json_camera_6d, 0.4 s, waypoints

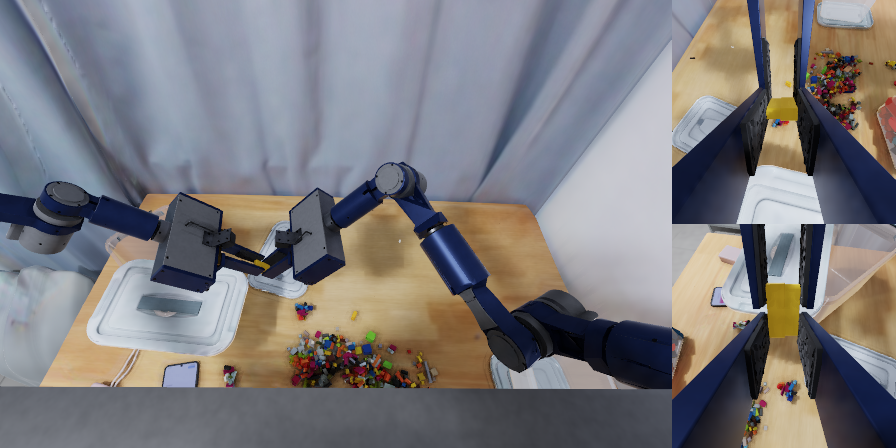R -130 87 640, -71 51 49, -14 -78 62, 20. L -157 78 623, 69 37 62, 14 78 -62, 20. Base. Camera 824, 1 -62 -78
{"right": {"position": [-0.130, 0.087, 0.640], "rotation": [-0.691, -0.370, -0.621, -0.138, -0.776, 0.615], "gripper": 0.020}, "left": {"position": [-0.157, 0.078, 0.623], "rotation": [0.710, -0.510, -0.486, 0.135, 0.776, -0.616], "gripper": 0.020}, "base": [0.000, 0.000, 0.000]}

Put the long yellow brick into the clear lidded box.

{"right": {"position": [-0.130, 0.087, 0.640], "rotation": [-0.691, -0.369, -0.622, -0.139, -0.777, 0.614], "gripper": 0.034}, "left": {"position": [-0.157, 0.078, 0.623], "rotation": [0.710, -0.510, -0.486, 0.136, 0.777, -0.615], "gripper": 0.014}, "base": [0.000, 0.000, 0.000]}
